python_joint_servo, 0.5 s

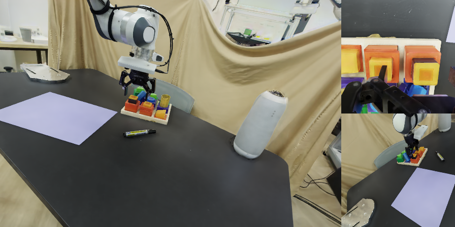R joints 7 45 6 -89 -5 135 -15, 689 148 77, 0 0 -100, -50 86 0, 88. Camera 174 -325 372, 79 44 -43, 56 -79 23
arm.servo_j([0.126, 0.786, 0.102, -1.551, -0.090, 2.355, -0.267])
arm.gripper.move(0.088)

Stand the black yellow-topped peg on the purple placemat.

arm.servo_j([0.135, 0.793, 0.101, -1.546, -0.089, 2.357, -0.260])
